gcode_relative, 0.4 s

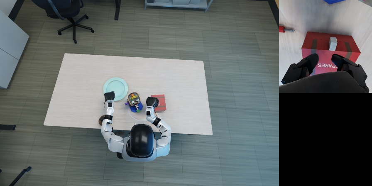R 330 -93 101, 11 -36 -93, 97 26 1, 26, tips -9 66 130, -10 97 128, -47 41 57. L 349 272 53, -3 12 -99, 100 -3 -3, 88, tips 11 32 122, 11 138 130, 45 46 56. Camera 65 16 1132, 32 1 -95, 8 -100 1

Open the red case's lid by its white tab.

T1 G91 G1 X8.6 Y1.0 Z-6.0 A0.8 B1.0 C-4.3 S33.0
T2 G91 G1 X1.6 Y-1.2 Z-11.4 A0.4 B-0.2 C0.0 S94.0
